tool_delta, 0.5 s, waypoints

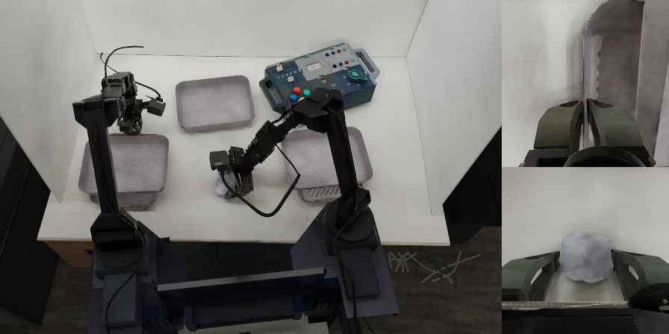R -80 1214 640, -52 85 -13, -21 2 98, 68. L -376 1207 810, -1 94 -34, -3 -34 -94, 2. Camera 1233, 0 86 50, 100 0 0

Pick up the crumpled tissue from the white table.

R504501500500501500462 L500502503499500499498
